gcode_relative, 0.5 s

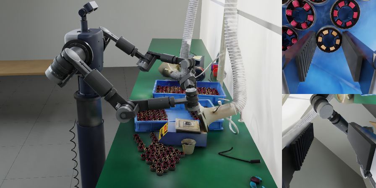R 602 -40 369, -5 100 -2, -75 -5 -66, 44. L 666 241 33, 4 -5 -100, -71 -71 1, 33. Camera 522 -1776 869, -10 93 -34, 99 10 0

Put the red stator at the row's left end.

T1 G91 G1 X0.0 Y0.0 Z0.0 A0.0 B0.0 C0.0 S45.7
T2 G91 G1 X0.5 Y0.2 Z6.1 A0.0 B0.2 C0.2 S48.1
